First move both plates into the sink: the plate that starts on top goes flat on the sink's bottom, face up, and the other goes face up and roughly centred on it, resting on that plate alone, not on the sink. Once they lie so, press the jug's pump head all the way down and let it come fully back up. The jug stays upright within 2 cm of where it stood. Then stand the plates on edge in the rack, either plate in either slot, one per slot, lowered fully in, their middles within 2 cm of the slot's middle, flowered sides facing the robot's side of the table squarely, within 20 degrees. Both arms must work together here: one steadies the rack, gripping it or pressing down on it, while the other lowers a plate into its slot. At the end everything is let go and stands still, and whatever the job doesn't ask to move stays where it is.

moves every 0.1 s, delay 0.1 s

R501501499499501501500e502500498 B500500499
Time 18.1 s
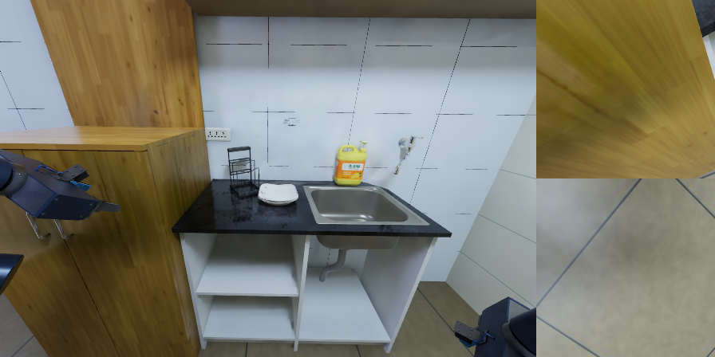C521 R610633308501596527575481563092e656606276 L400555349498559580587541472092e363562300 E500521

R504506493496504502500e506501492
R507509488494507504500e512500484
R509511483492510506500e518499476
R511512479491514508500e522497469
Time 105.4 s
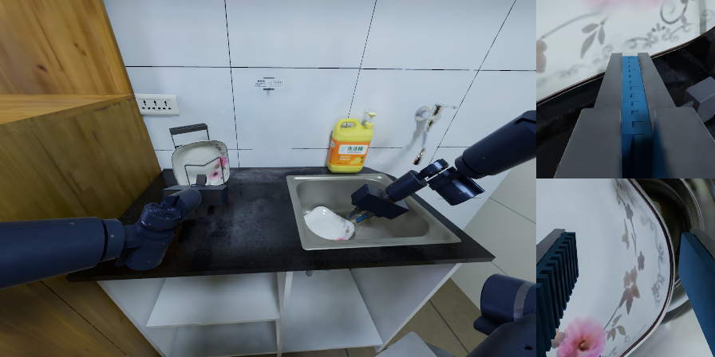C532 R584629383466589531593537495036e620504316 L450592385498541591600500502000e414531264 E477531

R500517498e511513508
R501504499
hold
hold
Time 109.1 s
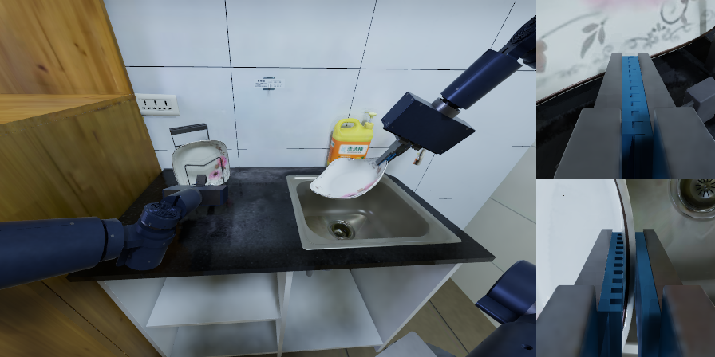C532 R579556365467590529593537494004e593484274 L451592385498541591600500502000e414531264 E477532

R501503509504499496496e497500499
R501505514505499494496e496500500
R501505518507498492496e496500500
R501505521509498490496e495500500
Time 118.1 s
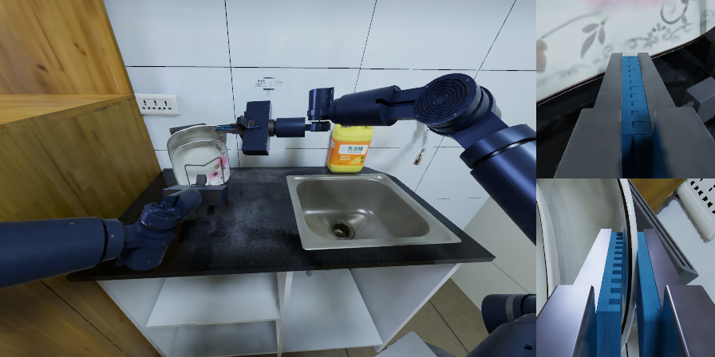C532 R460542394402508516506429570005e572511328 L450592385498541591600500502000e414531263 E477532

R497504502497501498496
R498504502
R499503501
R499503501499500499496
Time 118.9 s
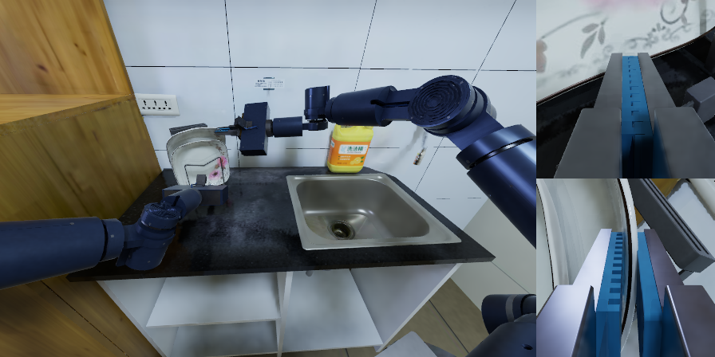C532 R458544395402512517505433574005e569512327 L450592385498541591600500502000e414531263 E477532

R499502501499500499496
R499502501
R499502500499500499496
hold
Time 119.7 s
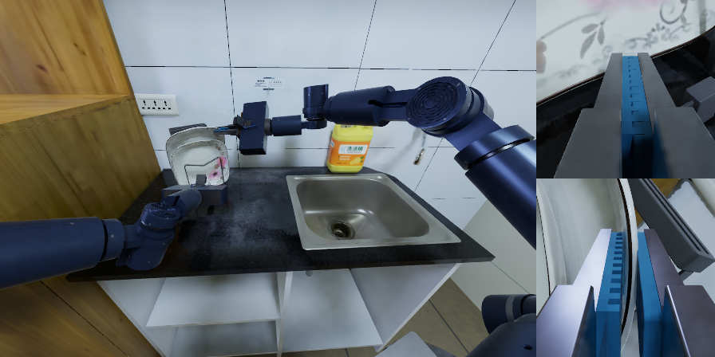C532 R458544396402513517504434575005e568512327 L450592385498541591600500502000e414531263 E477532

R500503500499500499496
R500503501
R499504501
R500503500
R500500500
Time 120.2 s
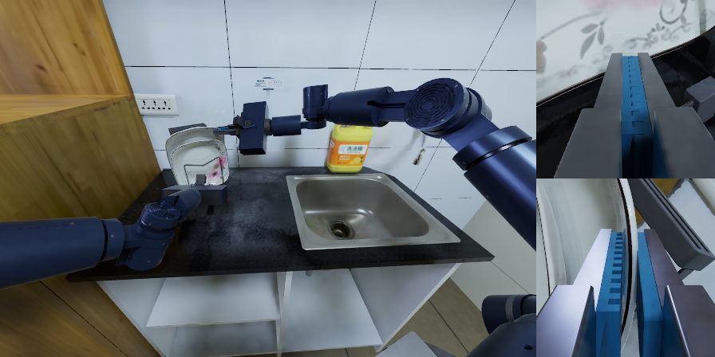C532 R457544396402513517504434575005e568512327 L450592385498541591600500503000e414531263 E477532

hold
hold
hold
hold
R500501500500500500524
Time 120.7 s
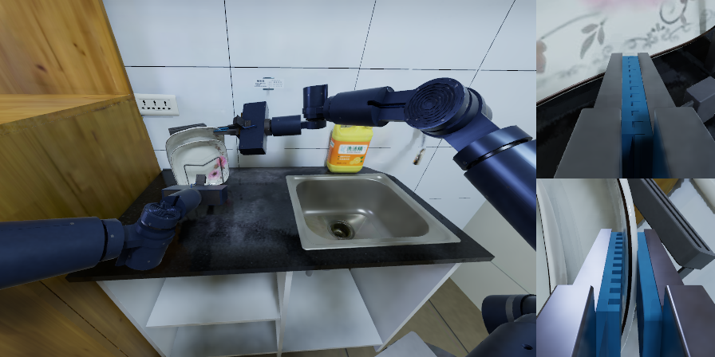C532 R457544396402513517504434575005e568512327 L450592385498541591600500503000e414531263 E477532

R500501500500500500524
R500501500500500500511
hold
hold
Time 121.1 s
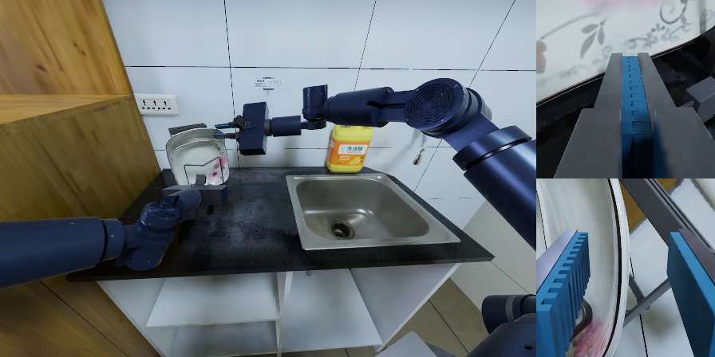C532 R457545396402514517504434575028e568512327 L450592385498541591600500502000e414531263 E477532

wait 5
R505498498 L501495499
R509496497 L501489499
R510496496 L500487499
R506497498 L500491499
R510489497 L500485489
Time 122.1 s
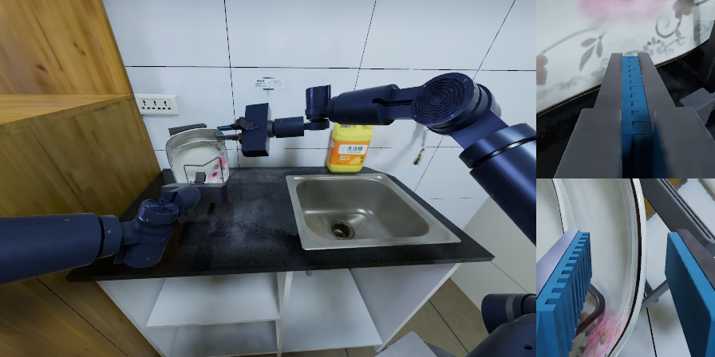C532 R460546395403514517503435576027e571510326 L450589385498542591600500502000e414528262 E477532

R517480494 L501475478
R518471494 L500469472
R517466494 L500470467
R514470495 L500475470
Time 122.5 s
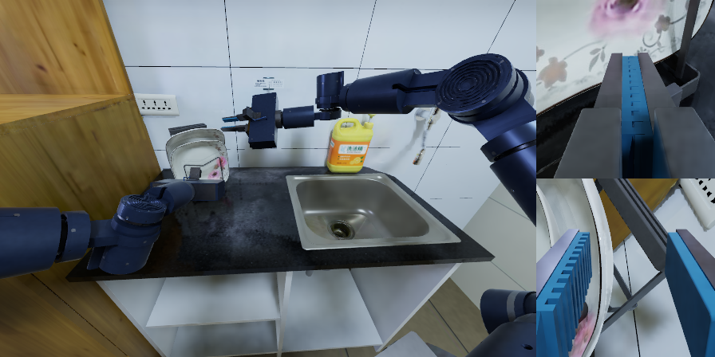C532 R466536392403514517503434575027e575505322 L451580375498542591600501501000e411518256 E477532

R511474496 L499477475
R506486498 L499487486
R502496500 L500496498
hold
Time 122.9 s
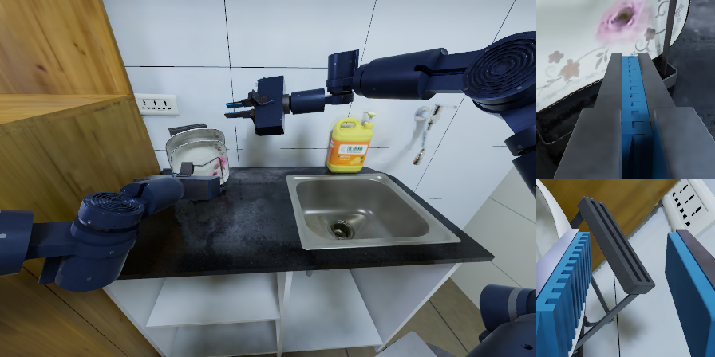C532 R470527390402514517503434575027e578500318 L452572366499542591600501501000e408510250 E477532

hold
hold
hold
hold
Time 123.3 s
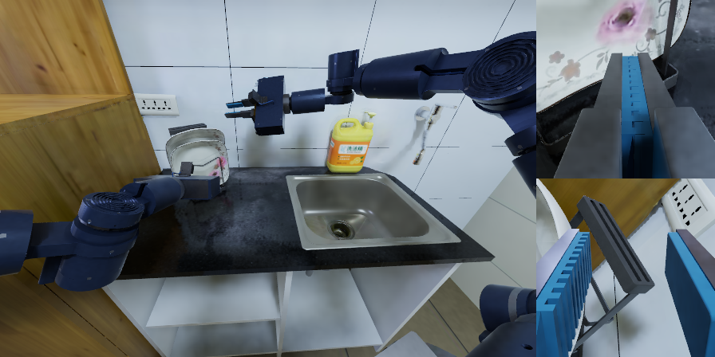C532 R470527390402514517503434575027e578500318 L452572366499542591600501501000e408510250 E477532

hold
hold
hold
hold
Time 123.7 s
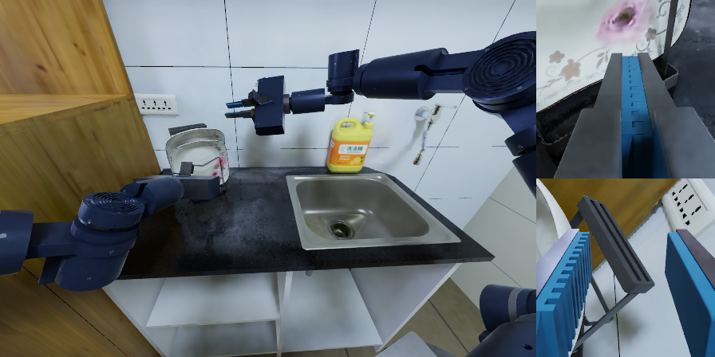C532 R470527390402514517503434575027e578500318 L451572366499542591600500501000e408510250 E477532

hold
hold
hold
hold
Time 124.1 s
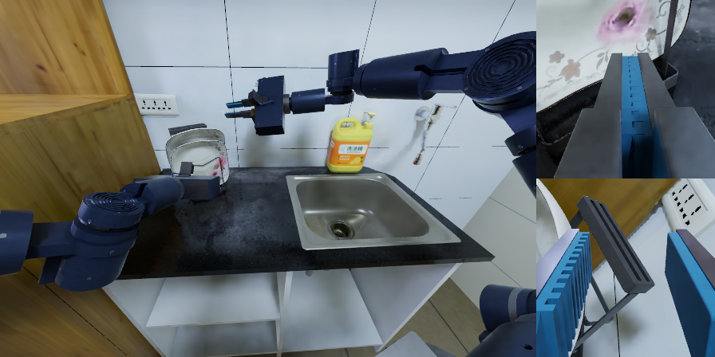C532 R470527390402514517503434575027e578500318 L451572366499542591600500501000e408510250 E477532

done
